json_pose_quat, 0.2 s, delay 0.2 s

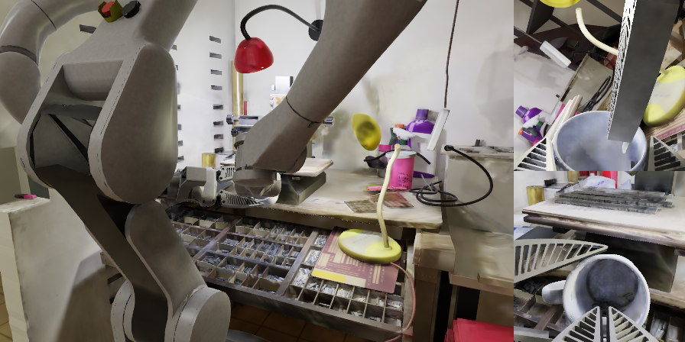R 156 -94 82, 83 36 -42, 40 -92 0, 4. L 180 -73 84, 63 -77 -9, -46 -27 -84, 83. Camera -619 -460 320, 88 43 -21, 43 -90 -1
{"right": {"position": [0.156, -0.094, 0.082], "rotation": [0.109, -0.825, -0.172, -0.527], "gripper": 0.004}, "left": {"position": [0.180, -0.073, 0.084], "rotation": [0.042, -0.430, 0.601, -0.672], "gripper": 0.083}}

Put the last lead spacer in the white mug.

{"right": {"position": [0.189, -0.079, 0.073], "rotation": [0.110, -0.822, -0.170, -0.532], "gripper": 0.000}, "left": {"gripper": 0.043}}
